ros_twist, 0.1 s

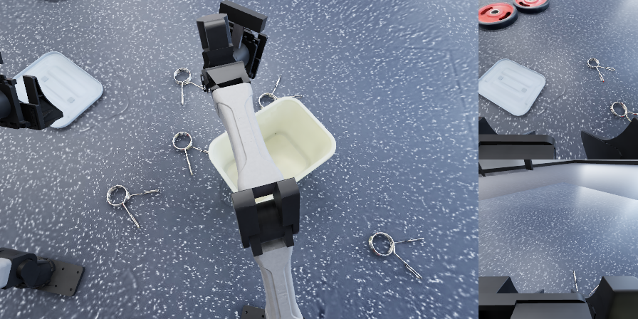R 609 -104 191, 88 -24 -40, -28 -96 -4, 44. L 338 307 229, 73 1 -68, 2 -100 1, 74. Camera 129 -183 717, 36 8 -93, 20 -98 -1

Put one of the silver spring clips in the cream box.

right_twist: {linear: {x: 0.006, y: -0.068, z: -0.185}, angular: {x: 0.07, y: 0.38, z: -0.07}}
right_gripper: {position: 0.045}
left_twist: {linear: {x: 0.000, y: 0.000, z: 0.000}, angular: {x: 0.00, y: 0.00, z: 0.00}}
left_gripper: {position: 0.074}
